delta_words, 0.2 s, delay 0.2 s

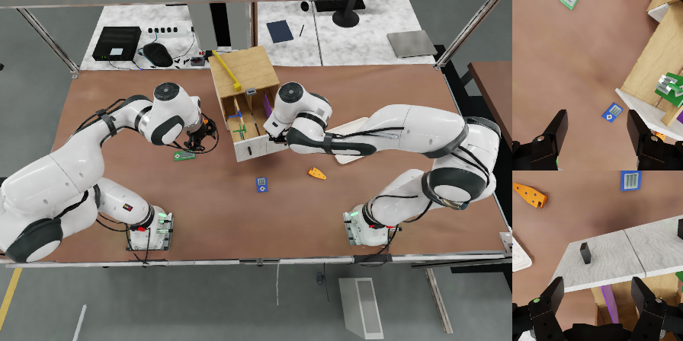R 95 885 578, 1 97 24, -100 2 -2, 80. L -216 858 514, 11 99 12, 70 -16 70, 66. Camera 1192, -2 91 41, 100 2 0

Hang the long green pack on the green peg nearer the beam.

R left 29 up 16 away 5 tipnear 3 cw 12 tipleft 2 open 1 L left 62 down 12 away 12 tipnear 5 ccw 7 tipright 6 close 1
